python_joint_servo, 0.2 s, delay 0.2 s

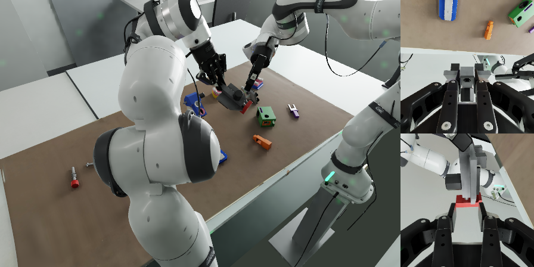R joints 1 -18 12 -127 69 82 -40, 317 -58 377, -45 83 -33, 38 -16 -91, 34. L joints 62 12 -108 -90 -15 84 -54, 363 37 388, -35 -30 -89, 22 -95 23, 21. Camera -175 522 868, 57 -42 -70, -59 -81 0
right.servo_j([0.015, -0.317, 0.201, -2.214, 1.208, 1.432, -0.693])
right.gripper.move(0.034)
left.servo_j([1.079, 0.207, -1.883, -1.575, -0.261, 1.470, -0.941])
left.gripper.move(0.021)

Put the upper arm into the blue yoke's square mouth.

right.servo_j([0.015, -0.315, 0.201, -2.213, 1.208, 1.432, -0.693])
left.servo_j([1.090, 0.216, -1.888, -1.565, -0.282, 1.467, -0.939])
left.gripper.move(0.000)
